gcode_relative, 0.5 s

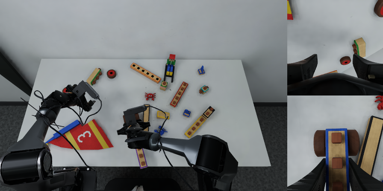R 232 56 58, 46 9 -88, 27 -96 4, 31. L 350 272 112, 49 -21 -84, 68 69 22, 72. Camera -4 14 884, 42 -1 -91, 1 -100 1

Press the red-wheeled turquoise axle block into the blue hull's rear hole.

T1 G91 G1 X-1.2 Y-1.7 Z-5.5 A0.0 B0.0 C0.0 S16.1
T2 G91 G1 X0.0 Y0.0 Z0.0 A0.0 B0.0 C0.0 S72.6
